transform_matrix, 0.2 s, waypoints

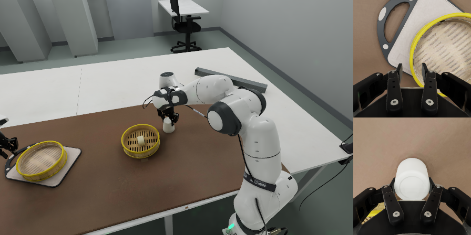R 633 -206 56, 0 -1 -100, -72 -69 0, 63. L 555 608 126, -1 -3 -100, 8 -100 3, 39. Camera -213 -11 897, 71 -21 -68, -28 -96 0
right matrix: 0.694 -0.720 0.002 0.633 -0.720 -0.694 -0.006 -0.206 0.006 0.003 -1.000 0.056; gripper: 0.063
left matrix: 0.997 0.075 -0.006 0.555 0.075 -0.997 -0.033 0.608 -0.008 0.032 -0.999 0.126; gripper: 0.039

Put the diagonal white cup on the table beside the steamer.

right matrix: 0.695 -0.719 -0.001 0.632 -0.719 -0.695 -0.008 -0.206 0.005 0.006 -1.000 0.056; gripper: 0.023
left matrix: 0.997 0.076 -0.004 0.555 0.076 -0.997 -0.033 0.608 -0.007 0.033 -0.999 0.126; gripper: 0.040
